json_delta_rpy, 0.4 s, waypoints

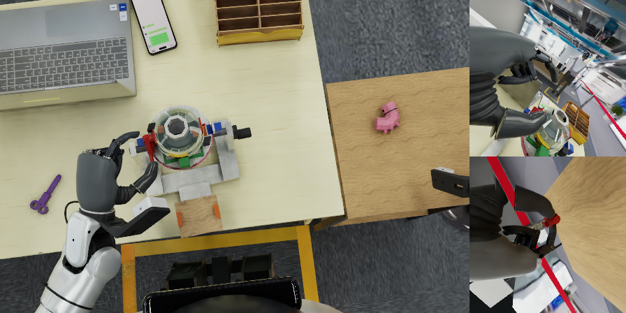R 283 -615 51, -11 -30 -95, 90 -43 4, 11, tips 64 100 105, 64 117 141, 46 91 76, 21 106 83, 1 113 79. L 355 92 313, 61 -69 -38, -73 -32 -60, 52, tips 61 -95 113, 59 -151 127, 32 -104 59, 13 -114 66, -8 -116 61. Camera 140 -43 1233, 20 -2 -98, -12 -99 0

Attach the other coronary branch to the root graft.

{"right": {"position": {"x": -0.1, "y": 0.0, "z": -0.1}, "rotation": {"roll": 0.0, "pitch": 0.0, "yaw": -0.1}, "grip": 0.00, "thumb": {"thumb_x": 0.0, "thumb_y": -0.1, "thumb_z": 0.2}, "index": {"index_x": 0.0, "index_y": -0.1, "index_z": 0.0}, "middle": {"middle_x": 0.0, "middle_y": 0.1, "middle_z": -0.1}}, "left": {"position": {"x": -51.7, "y": -53.2, "z": 46.4}, "rotation": {"roll": -18.6, "pitch": 16.8, "yaw": -14.7}, "index": {"index_x": 0.1, "index_y": -0.4, "index_z": 0.0}}}
